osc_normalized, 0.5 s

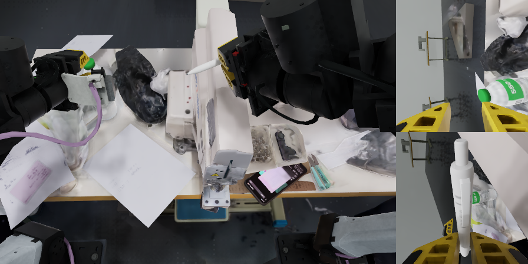R 212 -60 413, 74 45 -50, -38 -33 -86, 9. L 310 204 303, 87 -32 -39, -42 -3 -91, 28. Camera -90 0 706, 52 -3 -85, -4 -100 2

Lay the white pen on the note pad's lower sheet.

[-0.009, 0.106, 0.034, -0.005, -0.053, 0.038, 0.90, -0.204, -0.260, 0.177, -0.064, -0.049, -0.064, 0.41]
